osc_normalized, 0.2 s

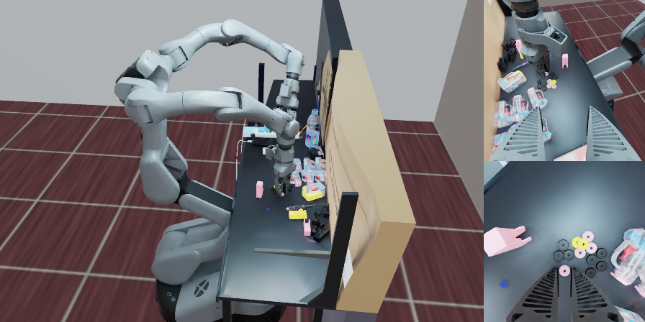R 526 5 15, 0 0 -100, 65 76 0, 23. L 502 232 191, -16 -55 -82, -96 28 0, 85. Camera 511 -1551 1239, -9 82 -56, 99 10 0

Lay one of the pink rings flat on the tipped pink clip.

[-0.006, 0.007, -0.007, 0.000, 0.000, 0.000, 0.76, 0.000, 0.000, 0.000, 0.000, 0.000, 0.000, -0.42]
